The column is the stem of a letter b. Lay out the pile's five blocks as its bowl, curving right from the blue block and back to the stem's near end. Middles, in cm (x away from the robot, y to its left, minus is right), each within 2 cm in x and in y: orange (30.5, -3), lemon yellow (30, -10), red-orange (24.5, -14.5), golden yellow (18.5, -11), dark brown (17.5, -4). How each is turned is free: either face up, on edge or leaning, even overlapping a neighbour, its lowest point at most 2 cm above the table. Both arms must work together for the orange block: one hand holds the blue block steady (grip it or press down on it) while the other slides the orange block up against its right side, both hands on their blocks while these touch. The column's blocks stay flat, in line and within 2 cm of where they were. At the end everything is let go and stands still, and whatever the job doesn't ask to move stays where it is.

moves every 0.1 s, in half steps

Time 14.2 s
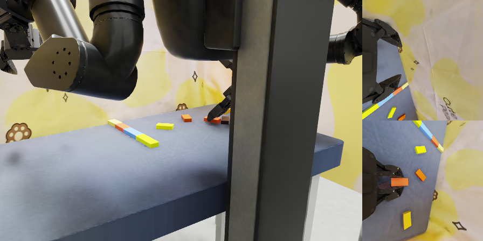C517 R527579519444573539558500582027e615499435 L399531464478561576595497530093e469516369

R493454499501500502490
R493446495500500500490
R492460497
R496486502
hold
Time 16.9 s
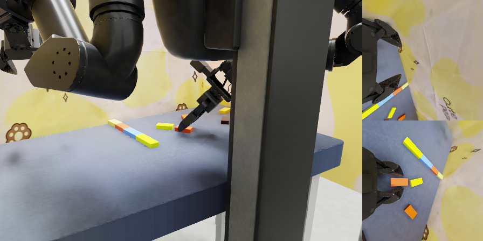C517 R500581493438573527539500592041e611505440 L399531464478561576595497530093e469516369

R496498502
hold
R498482501
R498464501
R514452522499500498500
R535452540496502493500
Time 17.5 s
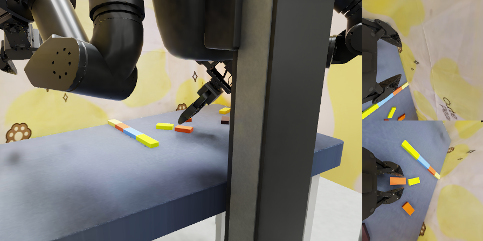C517 R502574495439575525539501592041e611505441 L399531464478561576595497530093e469516369

R557466579496506488508
R567478602496508488508
R579490621498510483513
R581490620496510484509
R579490621496510484513
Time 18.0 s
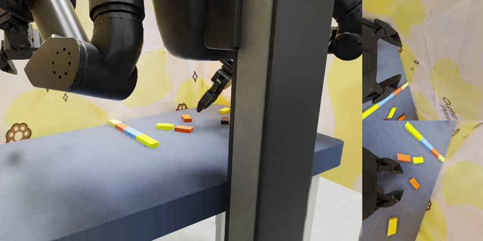C517 R520571519451584523545501589055e611507455 L399531464478561576595497530093e469516369

R582496622496512484509
R579496621494510485513
R582498617493510483509
R572498607494510485513
R561502590494508489510
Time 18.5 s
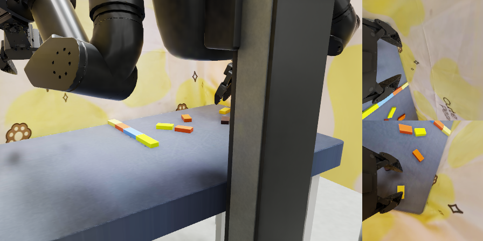C517 R539572545465591521552501585072e611505475 L399531464478561576595497530093e469516369

R544508563496504493507
R532510544499504494500
R514508518
R503502505
hold
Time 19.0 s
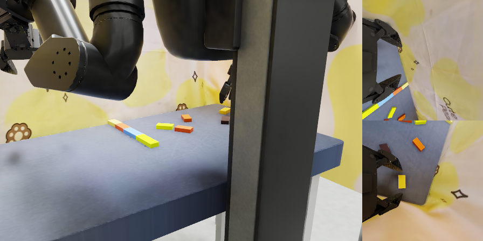C517 R545573553469593521554500584076e611502481 L399531464478561576595497530093e469516369

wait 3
R497516499
R496534500
R497540499
R499536498
R500526500500498500490
